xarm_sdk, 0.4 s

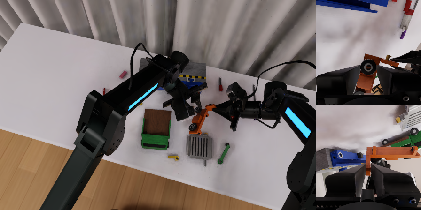R 456 -141 85, 8 84 -53, -93 25 27, 8. L 450 -74 74, -16 -69 -71, 27 -72 64, 30. Camera 149 6 763, 38 7 -92, 20 -98 0
right.set_servo_cartesian([456.0, -141.1, 85.1, 153.3, 53.6, -127.3])
right.set_gripper_position(81)
left.set_servo_cartesian([450.5, -74.0, 73.5, 137.9, 17.8, 5.2])
left.set_gripper_position(304)

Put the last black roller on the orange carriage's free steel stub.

right.set_servo_cartesian([456.0, -141.0, 85.3, 153.2, 53.7, -127.2])
right.set_gripper_position(0)
left.set_servo_cartesian([448.5, -77.2, 71.7, 138.4, 16.6, 5.9])
left.set_gripper_position(0)
